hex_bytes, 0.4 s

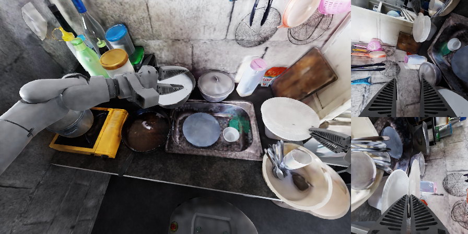R 526 582 253, -43 42 80, -13 -91 40, 5. L -5 390 400, 79 38 47, -27 92 -28, 61. Base. Camera 764, -7 86 51, 100 8 0

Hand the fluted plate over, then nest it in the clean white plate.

7A678F8267FF7F37E7FFF8008008008008008007D2800800800
